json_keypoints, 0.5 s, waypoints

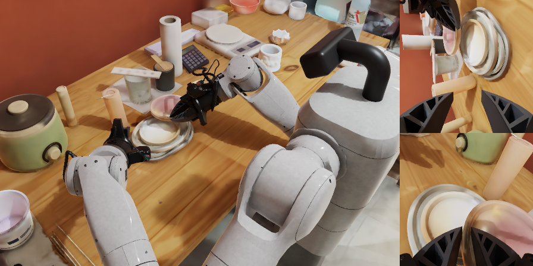R 472 -16 83, 56 61 -56, 82 -52 26, 11. L 447 187 150, 56 -67 -50, -32 38 -87, 44. Camera -131 570 810, 47 -55 -69, -75 -66 1
{"right": {"points": [404.1, -89.2, 150.2, 458.8, -7.9, 79.2, 484.2, -24.0, 87.3]}, "left": {"points": [379.9, 266.5, 209.4, 436.5, 198.8, 122.1, 457.0, 174.6, 177.5]}}

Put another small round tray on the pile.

{"right": {"points": [394.0, -35.9, 152.0, 438.6, 48.3, 78.4, 456.5, 41.3, 84.0]}, "left": {"points": [379.9, 266.7, 209.3, 436.5, 199.0, 121.8, 457.2, 174.7, 177.7]}}
